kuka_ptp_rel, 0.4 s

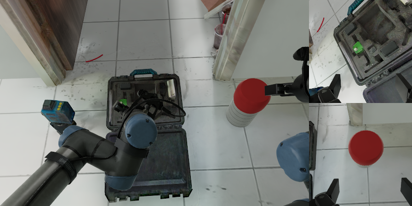R joints -72 -55 -112 -77 83 15, 376 -359 418, 45 1 -89, 2 -100 0, 88. L joints -115 -73 -131 -39 115 14, 384 109 260, 56 20 -80, -40 -79 -48, 79. Camera -4 2 1036, 48 3 -87, 1 -100 -2

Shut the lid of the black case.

L: PTP_REL {A1 -18.51, A2 -7.35, A3 -1.86, A4 0.26, A5 11.65, A6 -3.89}
L: GRIP(79.6)
